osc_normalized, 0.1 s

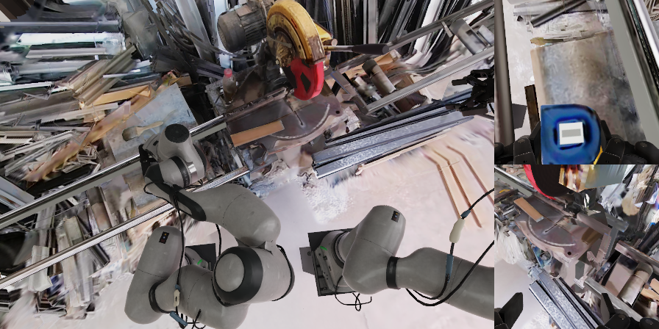R 429 -630 386, 36 61 -71, 86 -50 0, 89. L 350 344 116, -6 38 -92, 99 15 0, 64. Camera 25 39 1195, 29 -2 -96, -11 -99 -1

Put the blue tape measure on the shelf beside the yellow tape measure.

[0.000, 0.000, 0.000, 0.000, 0.000, 0.000, -0.99, -0.015, 0.035, -0.084, 0.004, -0.001, 0.008, 0.45]
